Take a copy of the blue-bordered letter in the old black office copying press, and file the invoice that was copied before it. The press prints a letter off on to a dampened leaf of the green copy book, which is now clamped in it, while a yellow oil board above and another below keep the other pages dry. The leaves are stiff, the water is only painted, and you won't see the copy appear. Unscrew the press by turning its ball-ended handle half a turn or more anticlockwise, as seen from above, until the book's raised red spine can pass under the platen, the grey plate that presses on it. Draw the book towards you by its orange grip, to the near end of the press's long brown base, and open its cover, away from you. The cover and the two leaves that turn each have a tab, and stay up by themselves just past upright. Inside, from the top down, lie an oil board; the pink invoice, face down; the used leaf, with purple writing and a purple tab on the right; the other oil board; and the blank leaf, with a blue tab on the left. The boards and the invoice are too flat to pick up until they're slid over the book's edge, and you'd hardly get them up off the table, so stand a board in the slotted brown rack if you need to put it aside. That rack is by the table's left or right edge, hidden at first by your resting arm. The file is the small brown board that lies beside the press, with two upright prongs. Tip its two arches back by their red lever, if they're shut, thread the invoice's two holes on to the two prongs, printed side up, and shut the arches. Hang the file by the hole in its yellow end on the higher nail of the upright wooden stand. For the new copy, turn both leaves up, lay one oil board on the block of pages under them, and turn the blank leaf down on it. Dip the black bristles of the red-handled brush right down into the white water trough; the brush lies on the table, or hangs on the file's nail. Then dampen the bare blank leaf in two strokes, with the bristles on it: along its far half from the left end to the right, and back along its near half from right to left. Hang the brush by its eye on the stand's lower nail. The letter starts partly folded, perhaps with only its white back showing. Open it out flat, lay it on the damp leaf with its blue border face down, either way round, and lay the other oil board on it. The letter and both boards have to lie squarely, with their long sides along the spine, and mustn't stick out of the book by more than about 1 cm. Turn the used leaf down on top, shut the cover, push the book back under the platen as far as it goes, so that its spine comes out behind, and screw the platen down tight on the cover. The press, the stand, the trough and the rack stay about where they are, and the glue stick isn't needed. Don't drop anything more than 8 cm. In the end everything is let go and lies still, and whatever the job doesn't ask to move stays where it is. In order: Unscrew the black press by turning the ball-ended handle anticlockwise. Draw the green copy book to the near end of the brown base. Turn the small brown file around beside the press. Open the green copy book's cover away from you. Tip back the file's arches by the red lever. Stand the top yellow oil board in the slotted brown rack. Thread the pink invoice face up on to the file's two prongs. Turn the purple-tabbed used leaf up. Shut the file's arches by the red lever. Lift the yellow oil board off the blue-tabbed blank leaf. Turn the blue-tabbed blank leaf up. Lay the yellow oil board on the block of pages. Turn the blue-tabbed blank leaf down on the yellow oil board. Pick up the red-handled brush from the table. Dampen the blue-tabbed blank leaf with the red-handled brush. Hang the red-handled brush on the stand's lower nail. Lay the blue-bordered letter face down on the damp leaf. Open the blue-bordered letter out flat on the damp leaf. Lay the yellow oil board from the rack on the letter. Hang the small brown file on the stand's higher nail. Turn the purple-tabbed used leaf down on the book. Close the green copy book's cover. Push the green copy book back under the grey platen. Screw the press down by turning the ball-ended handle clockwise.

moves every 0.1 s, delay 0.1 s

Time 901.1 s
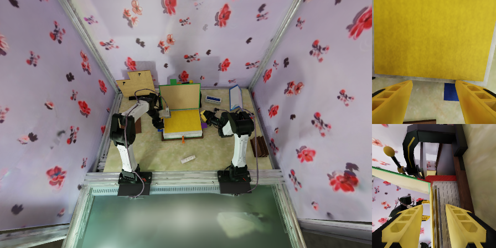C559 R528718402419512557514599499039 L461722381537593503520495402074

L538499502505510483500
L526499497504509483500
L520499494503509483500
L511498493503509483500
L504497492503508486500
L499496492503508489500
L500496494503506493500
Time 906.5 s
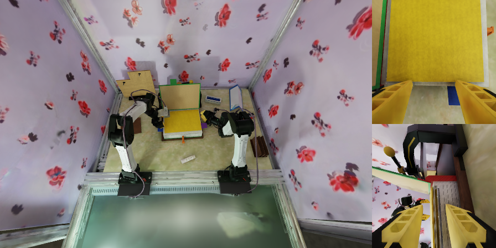C559 R528718402419512557514599499039 L463719382551586506511500401074

L506508502498498502500
L509509502498497501500
L512509503498497501500
L515509503498497501500
L515510503497497502500
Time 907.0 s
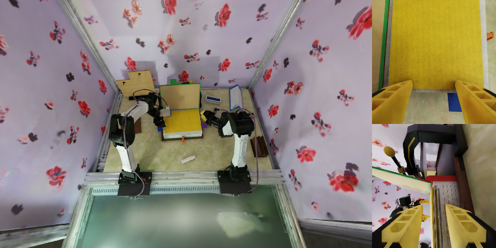C559 R528718402419512557514599499039 L467719383551586507510502401074

L511510503497497502500
L508512504497497502500
L506515503496497502500
L507515503496497502500
L507516503496497502500
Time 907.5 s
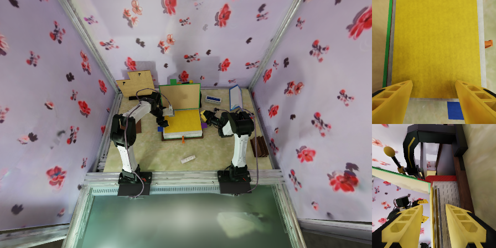C559 R528718402419512557514599499039 L471717383551585508510503401074

L504517502496497502500
L501518502495497503500
L500517499495499502500
L501516496495502501500
L501516495495502501500
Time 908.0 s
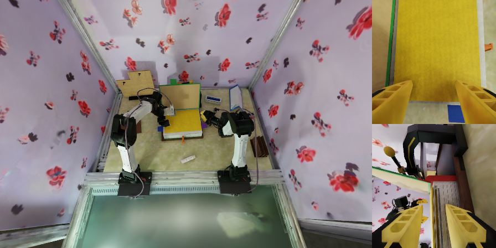C559 R528718402419512557514599499039 L473717384552585509511504401074

L501516495495501501500
L501516495495501501500
L501516495495501501500
L500517495494501501500
L500517495494501501500
L501516495494500501500
L501516496495500501500
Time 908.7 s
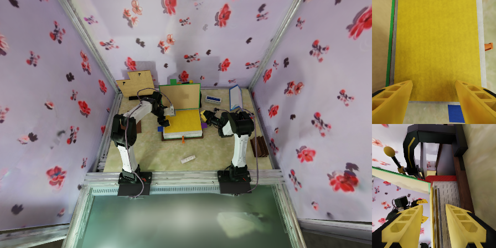C559 R528718402419512557514599499039 L473717384552585509510504401074

L501516496495500501500
L501517495494500501500
L500517495494500501500
L500517495494500501500
L501516495494500501500
L501517495494500501500
L501516495494500501500
L501516495494500501500
L500517495494500501500
L501516495494500501500
L501516495494500501500
L500517495494500501500
L501516495494500501500
L501516495494500501500
L500517495494500501500
L501516495494500501500
L501516496494500501500
L501516495494500501500
L497525494493500501500
L493534493491499502500
L492537492490499502500
L492539491490499502500
L493534491491499501500
L494528492492499501500
L502525497494498503500
L510522502495497504500
